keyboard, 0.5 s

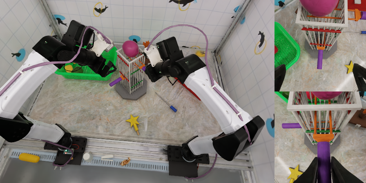R 62 548 442, -43 75 50, 77 1 64, 18. L -118 508 451, 48 75 46, 69 0 -72, 95. Camera 829, 2 85 52, 100 -2 0

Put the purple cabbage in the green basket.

R> x18 L> d36 r31 w28 i2 q1 l1
